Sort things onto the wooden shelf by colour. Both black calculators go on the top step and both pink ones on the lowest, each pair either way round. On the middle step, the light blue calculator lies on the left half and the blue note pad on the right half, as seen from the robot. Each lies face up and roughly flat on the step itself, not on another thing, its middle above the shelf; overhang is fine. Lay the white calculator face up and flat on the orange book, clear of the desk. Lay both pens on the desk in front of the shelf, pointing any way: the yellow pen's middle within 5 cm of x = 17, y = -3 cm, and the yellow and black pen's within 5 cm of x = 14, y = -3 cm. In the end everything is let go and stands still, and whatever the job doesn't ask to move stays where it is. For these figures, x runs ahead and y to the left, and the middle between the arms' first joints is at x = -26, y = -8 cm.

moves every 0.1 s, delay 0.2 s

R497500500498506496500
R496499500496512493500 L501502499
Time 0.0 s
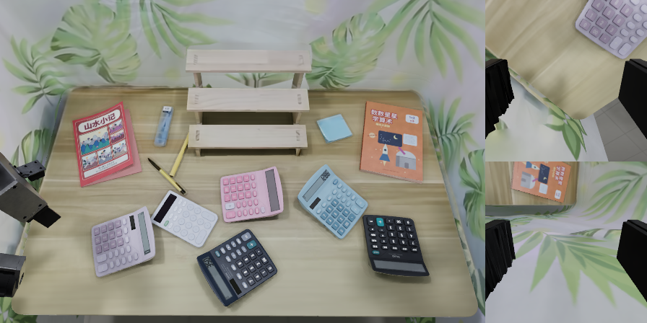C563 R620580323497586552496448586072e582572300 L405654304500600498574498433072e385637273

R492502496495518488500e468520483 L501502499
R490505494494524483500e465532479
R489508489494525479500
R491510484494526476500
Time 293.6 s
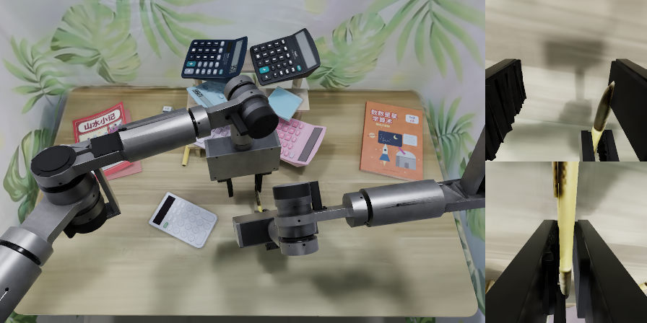C563 R511686310489590543402497481009e587606295 L501685325503599487599499517055e439605298

R502501496500496499492
R502501496500496499492 L499500502
R502501496500496499492 L499500502
R502501496500496498492 L498500502
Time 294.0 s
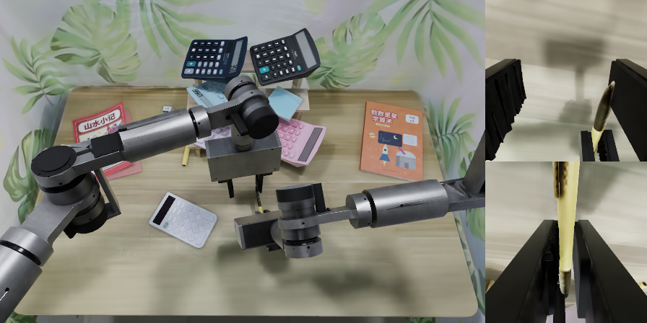C563 R512686309488589543402497480009e588606295 L502685324503599486599499517055e439605298

R502501495500495498492 L498500502
R502501495499495499492 L498500502
R503500496499496499491 L498500503
R503501495500496498491 L498500503
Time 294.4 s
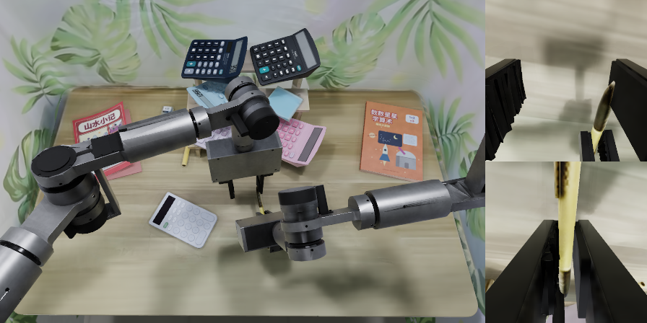C563 R512686308487589544403497478009e589606295 L502685324504599486598499517056e439605298

R502501495500496498491 L498500503
R502501495500496499491 L498500503
R502501496500496499491 L498500504
R501501497499496498491 L497500504
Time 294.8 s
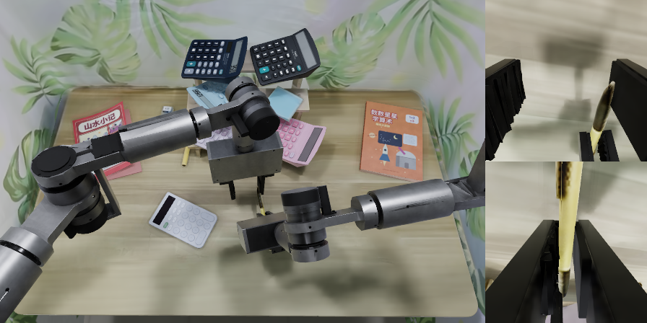C563 R513686308486589544403497477010e589606296 L503684323504599486598498517056e439605298

R501501497499496498491 L497500503
R501501496500497498491 L497500504
R501502496500497499491 L497500504
R501502496500497499491 L497500503
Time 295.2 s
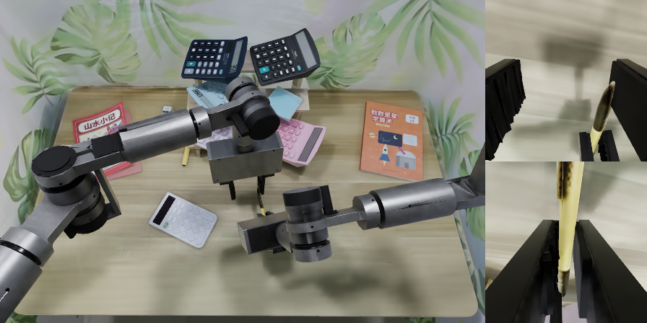C563 R513686308486589543403497476010e590606296 L503684323504599485598498517056e439605298

R502501497500497498491 L497500504
R501501497499497498491 L498501504
R501501496499497498491 L498500503
R501501496500497499491 L497500504
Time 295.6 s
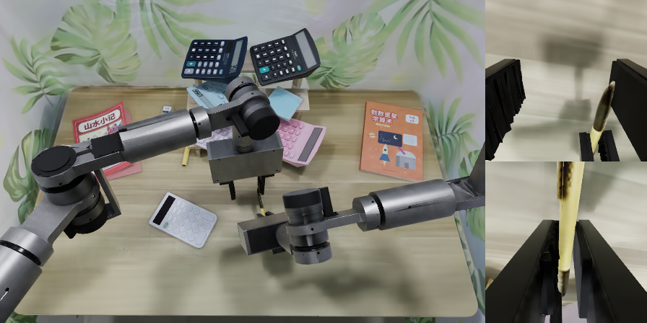C563 R513686308486589544403497476010e590606296 L503684323504599485599498517056e439605298

R501502496500497499490 L497500504
R501502496499497498490 L497500503
R501501497499497498490 L497500504
R501501497500497499490 L497500504
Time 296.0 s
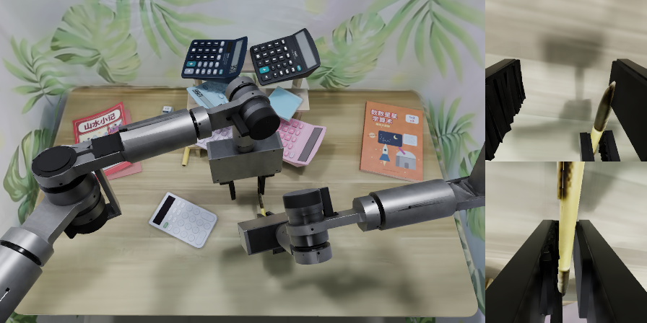C563 R513686308486589544403497476010e590606296 L503684323504599485599498517056e439605298

R501501496500497499490 L498500504
R508506487498494496491 L488501514503504502500
R502502496500495498491 L498500504501503500500
R501502496500496498491 L497500504501503501500
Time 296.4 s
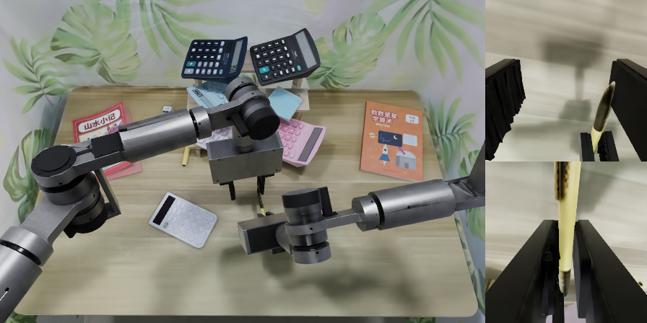C563 R513686308486589544403496477009e590606296 L503685323504599485598498518056e439605298

R501501496499497498491 L497500504501503500500
R501501496499496498491 L497500504501503500500
R501501497500496499491 L497500503501503501500
R501501497500497499491 L498500504502503500500
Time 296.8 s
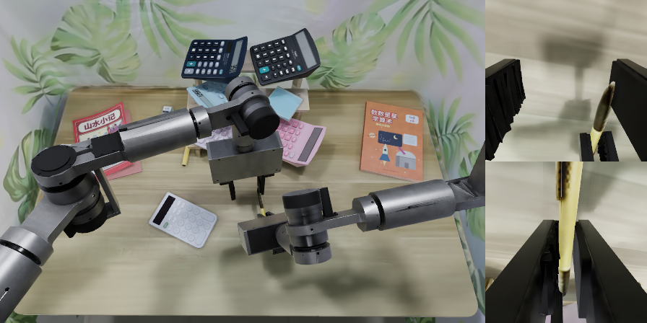C563 R513686308486589544403497476010e590606296 L503685323504599485598498518056e439605298

R501502496499497498491 L497500504502503500500
R501502496499497498491 L497500503501503501500
R501501496500497499491 L498500504
R501501496500497499491 L498500504
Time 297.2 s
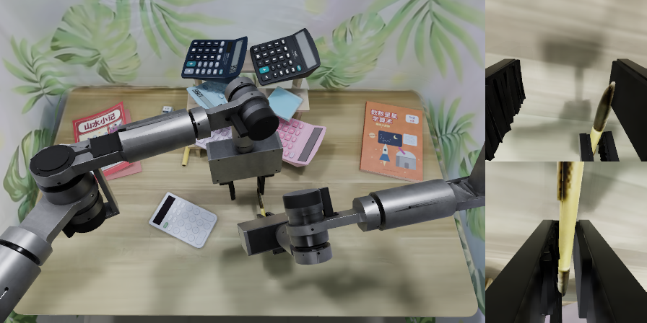C563 R513686307486589544403497475010e590606296 L503685323504599486598498518056e439605298

R501501497499497498491 L497500504
R501502497499497498491 L497500504
R501502496500497499491 L497500504
R501501496500497499491 L498500504
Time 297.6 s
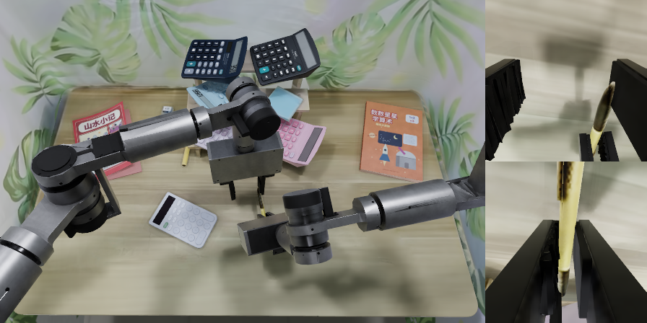C563 R513686307486589544403497475010e590606296 L503684323504599485598499517056e439605298

R502501496499497498491 L498500504
R501501496499497498491 L497500504
R501502496500497499491 L497500504
R501502496500497499491 L497500504
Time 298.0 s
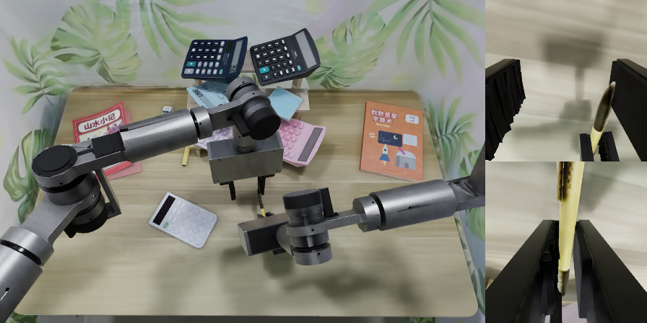C563 R513686307486589544403497476010e590606296 L503685323504599485599499517056e439605298

R501501496499497498491 L497500504
R501501496499497498491 L498500504
R501502496500497499491 L498500504
R501501496500497499491 L497500504
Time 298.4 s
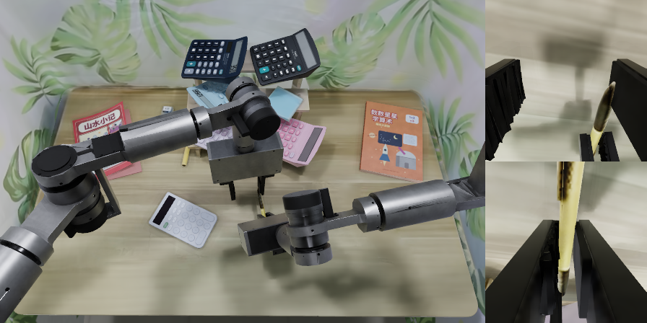C563 R513686307486589544403497476010e590606296 L503685323504599485599499517056e439605298

R501501496499497498491 L497500504
R501502497499497498491 L497500504
R501501496499497499490 L497500504
R502501496499497499490 L497500504
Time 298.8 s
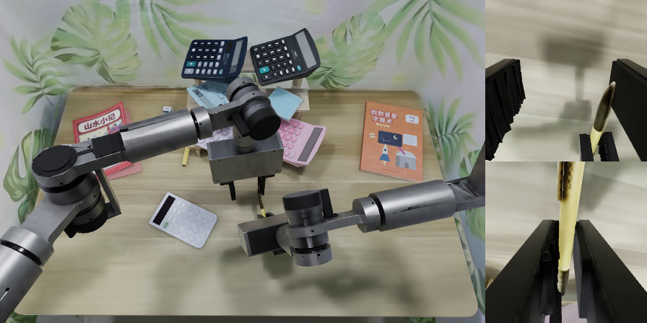C563 R513686307486589544403497475010e590606296 L503685323504599485599499517056e439605298

R508507486498495496491 L488500515504504502500
R502502495500496498491 L496500504501503500500
R501501495499496499491 L497500504
R501502496499497498491 L498500504
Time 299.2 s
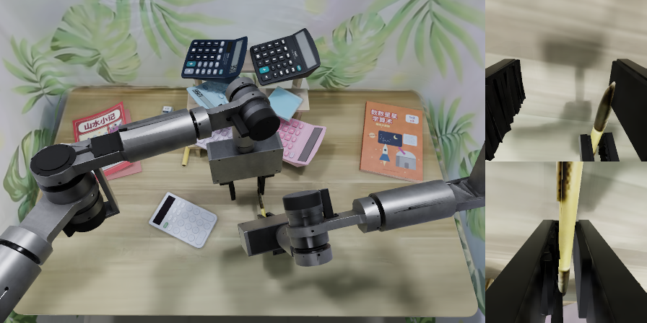C563 R513686307486589544403497476010e590606296 L503685323504599485598498518056e439605298

R501502496500497498491 L497500504501503501500
R501501496500497499491 L497500504
R501501496499497499491 L498500504
R501502496499497498491 L498500504
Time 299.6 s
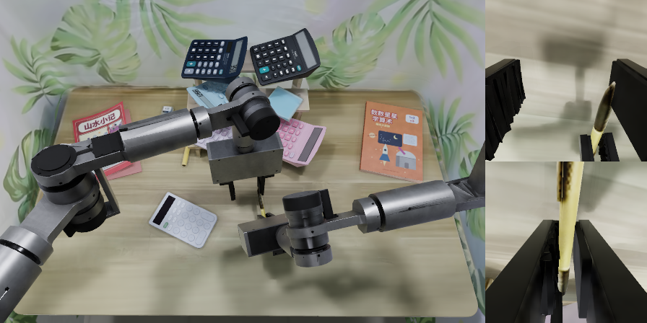C563 R513686307486589544403497476010e590606296 L503685323504599485598499517056e439605298

R501502496500497498491 L497500504
R501501496499497499491 L497500504
R501501496499497499491 L497500504
R502502496500497498491 L490499514504503502500
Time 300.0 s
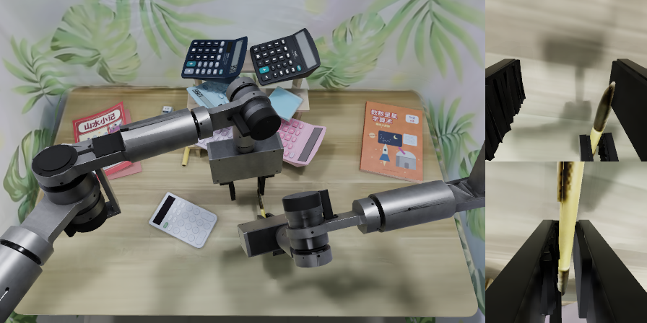C563 R513686307486589544403497475010e590606296 L503685323504599485599499517056e439605298

R501501497 L497499506502503500500
R501501496499497499491 L497500504e499504499
R501502496499497499491 L497500504
R501502496 L498500504
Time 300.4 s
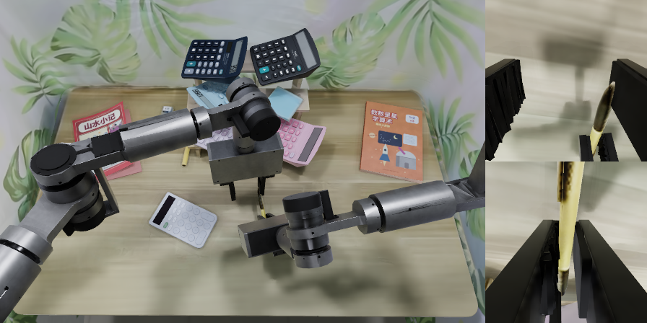C563 R513686307486589544403497475010e590606296 L503685323504599485598499517056e439604298

R501501496 L498500504
R501501496 L497500505
R501502496499498498491 L497500504
R501502496 L497500504
R501502496500497499491 L497500504
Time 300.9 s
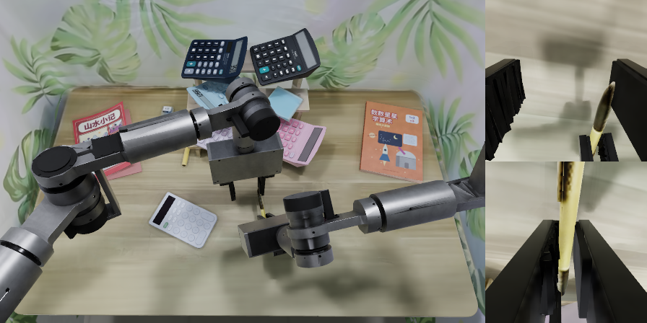C563 R513686307486589544403497475010e590606296 L503685323504599485599498517056e439605298

R502501496500497499491 L498499504
R502501496499497499491 L498499504
R501502496499497499491 L497500504
R501502496499497498491 L497500505
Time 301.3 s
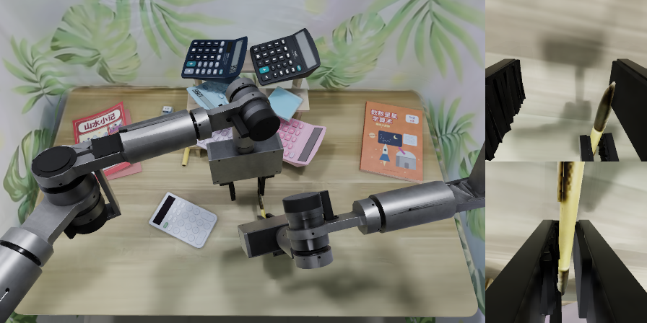C563 R513686307486589544403497475010e590606296 L503685323504599485599498517056e439605298

R501502496499498498491 L497500504
R501501496 L497500504
R501501496500497499491 L497500504
R502502496500497499491 L498500504
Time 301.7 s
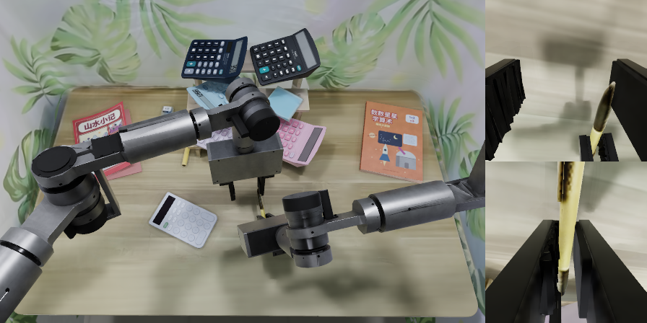C563 R513686307486589544403497475010e590606296 L503685323504599485599498517056e439605298

R502502496499497498491 L498500505
R501502496499497498491 L497500504
R501501496 L497499504
R501501496 L497499504
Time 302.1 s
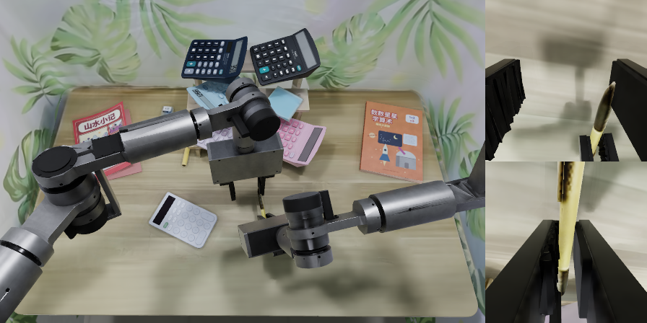C563 R513686307486589544403497475010e590606296 L503685323504599485599498517056e439605298

R501502496 L497500504
R501502496 L498500504
R501501496 L498500505
R502501496 L497500505
R502502496 L497500504
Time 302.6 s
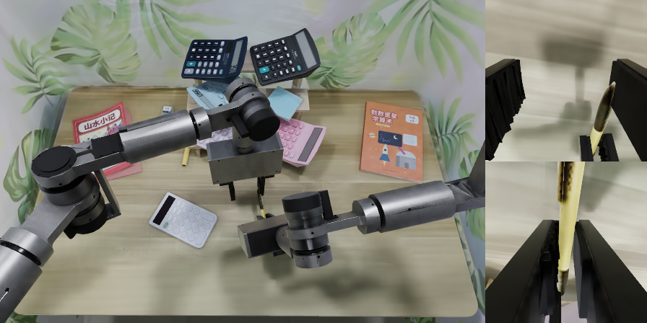C563 R513686307486589544403497475010e590606296 L503685323504599485599498517056e439605298

R501502496 L497500504
R501502496 L497499504
R501502496 L497499504
R501502496 L498500504
R501501496 L498500504
R502501496 L497500505
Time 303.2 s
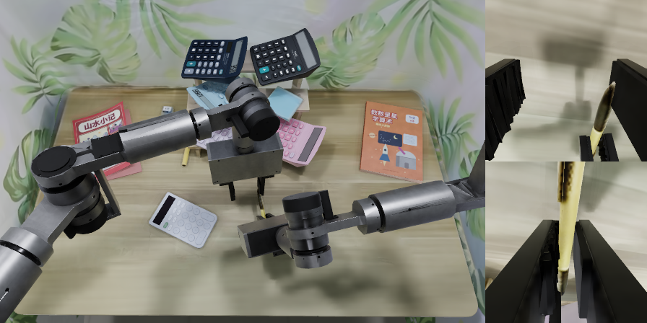C563 R513686307486589544403497475010e590606296 L503685323504599485599498517056e439605298

R501502496 L497500505
R501502496 L498500504
R502502495 L497500504
R501502495 L497499504
R501501496 L498500504
R501501496 L497500505
R501502496 L497499504
R501502496 L497500504
R501501496 L497500505
R502501496 L498499504
R502502496 L498500504
R501502496 L497500504
R501502496 L497500504
R501502496 L497500505
R501501496 L497500505
R502501496 L497500504
R502502496 L498499504
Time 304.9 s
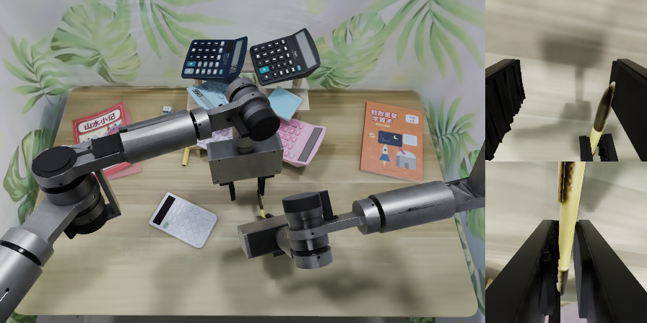C563 R513686307486589544403497475010e590606296 L503685323504599485599498517056e439605298

R501502496 L498500504
R501502496 L497500504
R501502496 L497499504
R501501496 L497500505
R501501496 L497500505
R502502496 L497499504
R502502495 L497500504
R501502496 L498500504
R501502496 L498500504
R501501496 L497500505
R501501496 L497499505
R502502496 L497500504
R501502496 L497500504
R501502496 L498499504
R502502496 L498500504
R501501496 L497500505
R501501496 L497499505
R502502495 L497500504
R501502495 L497500504
R501502496 L497499504
R501502496 L497500505
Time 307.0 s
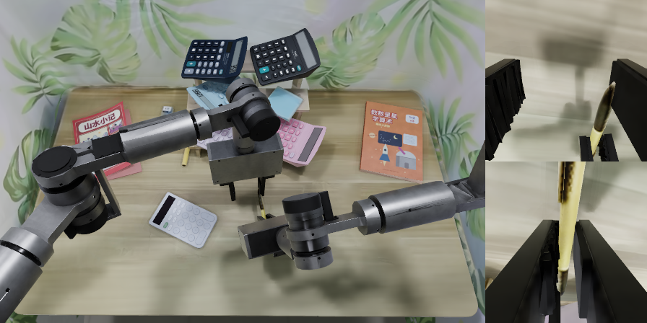C563 R513686306486589544403497475010e590606296 L503685323504599485599498516056e439605298

R501501496 L498500505
R502501496 L498499504
R502502496 L497500504
R501502496 L497500505
